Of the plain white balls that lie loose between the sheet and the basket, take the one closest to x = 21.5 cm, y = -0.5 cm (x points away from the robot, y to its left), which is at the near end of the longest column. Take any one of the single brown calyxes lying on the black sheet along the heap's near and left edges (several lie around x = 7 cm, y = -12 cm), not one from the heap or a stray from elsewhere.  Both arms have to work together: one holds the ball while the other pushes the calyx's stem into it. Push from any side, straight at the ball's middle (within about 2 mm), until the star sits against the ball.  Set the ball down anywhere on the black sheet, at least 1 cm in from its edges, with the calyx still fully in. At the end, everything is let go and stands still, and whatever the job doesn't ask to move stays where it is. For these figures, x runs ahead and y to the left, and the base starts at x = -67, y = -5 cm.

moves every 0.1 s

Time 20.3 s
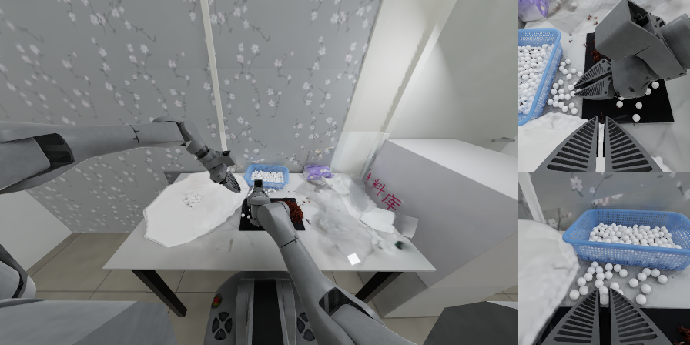C533 R495636411495556583600500505013e531594264 L474613391547587513497516401007e396513308 E500533

R501481492500489498500
R500486490501482496500
R504487492502480494500
R505488493502480494500e556510518
R507490493502480495500e561505520
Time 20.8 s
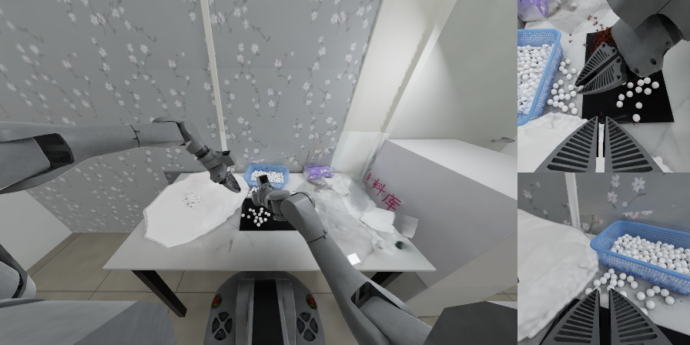C533 R493627406471555579593495538013e552598269 L474613391547587513497516401007e396513308 E500533

R510492495503479494500
R511495494503479494500
R511494495503480494500
R510494495503480495500
R509494495503480495500
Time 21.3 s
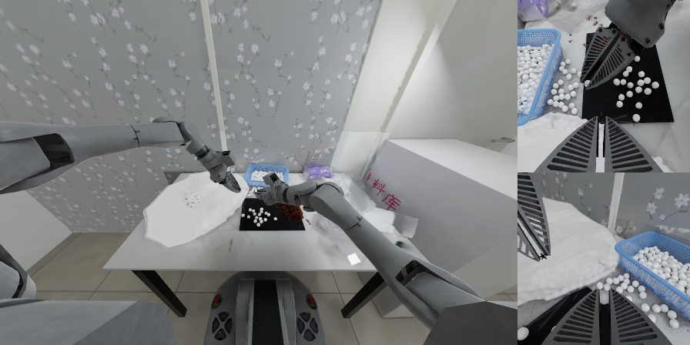C533 R495624401447555565571487569013e580594278 L474613391547587513497516401007e396513308 E500533

R511495495502480495500 L504504501501500498500
R510494496502480495500 L507507502502500495500
R510494497503480495500 L510513501502501492500
R511493498504480495500 L512516502502501491500
R512492499504481495500 L513518502502501490500
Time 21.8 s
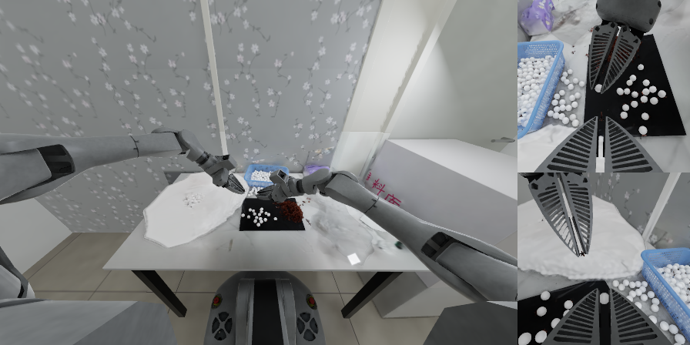C533 R496623395430558542539481590013e596582287 L480617393558580515498520402007e395518307 E500533

R511492498504481495500 L514518503503501490500
R509492498504480495500 L513519502503500490500
R509492498504480495500 L515518501503501490500
R508492499503482496500 L516516500502501492500
R505493500503485497500 L518513498501500495500
